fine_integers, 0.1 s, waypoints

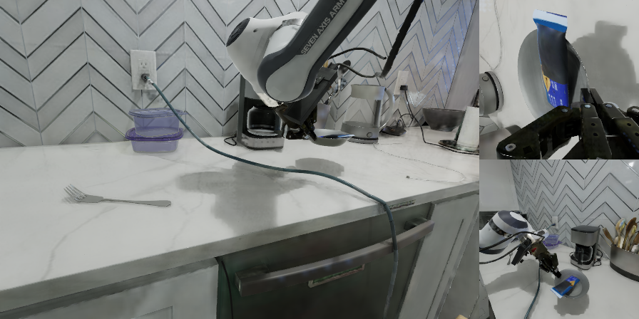R 536 -221 96, 0 -74 -67, -1 67 -74, 4. Camera 50 328 251, 79 -52 -31, -53 -84 6
53602,-22105,9637,137,-28672,12713,367

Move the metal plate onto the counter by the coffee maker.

58239,-29754,5637,782,-28813,12974,0
